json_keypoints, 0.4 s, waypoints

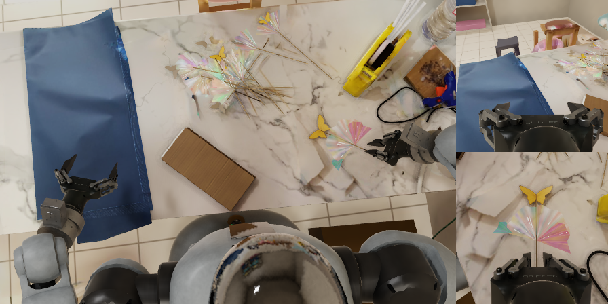R 284 -373 35, 20 37 -91, 87 -50 -1, 20. L 295 341 185, 77 -22 -60, -27 -96 -1, 102. Camera 89 39 1271, 17 -2 -98, -9 -100 0
{"right": {"points": [259.5, -417.4, 143.5, 266.8, -363.3, 34.8, 301.3, -383.0, 34.6]}, "left": {"points": [202.3, 367.1, 256.9, 278.6, 282.6, 185.1, 311.8, 399.8, 185.9]}}

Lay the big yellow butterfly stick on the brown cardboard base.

{"right": {"points": [263.2, -413.0, 117.5, 270.7, -358.7, 8.9, 305.1, -378.3, 8.7]}}
